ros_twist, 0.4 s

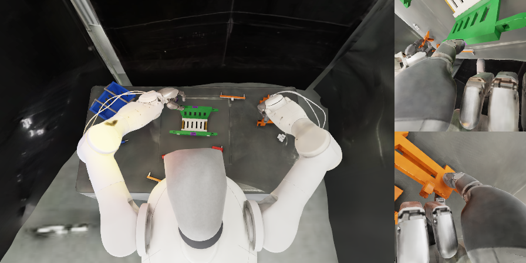R 491 -367 57, -31 -25 -92, -95 2 31, 4, tips -42 -87 193, -41 -97 192, -25 -77 96, -5 -80 91, 13 -87 82. L 563 63 128, -11 -50 -86, 99 -4 -10, 34, tips -47 74 196, -45 117 197, -25 77 98, -4 79 93, 14 85 83. Camera 47 2 1210, 32 -1 -95, -3 -100 0

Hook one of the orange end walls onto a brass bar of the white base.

right_twist: {linear: {x: 0.002, y: 0.001, z: 0.047}, angular: {x: 0.00, y: 0.00, z: 0.00}}
right_gripper: {position: 0.000}
right_thumb: {thumb_x: 0.000, thumb_y: 0.000, thumb_z: 0.000}
right_index: {index_x: 0.000, index_y: 0.000, index_z: 0.000}
right_middle: {middle_x: 0.000, middle_y: 0.000, middle_z: 0.000}
right_ring: {ring_x: 0.000, ring_y: 0.000, ring_z: 0.000}
right_little: {little_x: 0.000, little_y: 0.000, little_z: 0.000}
left_twist: {linear: {x: 0.000, y: 0.000, z: 0.000}, angular: {x: 0.00, y: 0.00, z: 0.00}}
left_gripper: {position: 0.037}
left_thumb: {thumb_x: 0.000, thumb_y: 0.000, thumb_z: 0.000}
left_index: {index_x: 0.000, index_y: 0.000, index_z: 0.000}
left_middle: {middle_x: 0.000, middle_y: 0.000, middle_z: 0.000}
left_ring: {ring_x: 0.000, ring_y: 0.000, ring_z: 0.000}
left_little: {little_x: 0.000, little_y: 0.000, little_z: 0.000}
